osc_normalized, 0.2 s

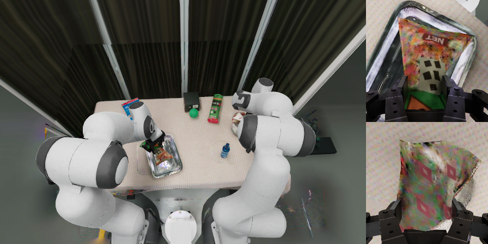R 585 -396 108, 1 1 -100, -93 38 -1, 57. L 368 137 107, -22 -21 -95, -70 71 0, 41. Camera -102 -14 1135, 54 1 -84, 2 -100 0

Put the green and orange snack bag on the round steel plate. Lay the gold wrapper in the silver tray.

[0.000, -0.001, 0.004, 0.000, 0.000, 0.000, -0.33, 0.000, 0.000, 0.000, 0.000, 0.000, 0.000, 0.05]
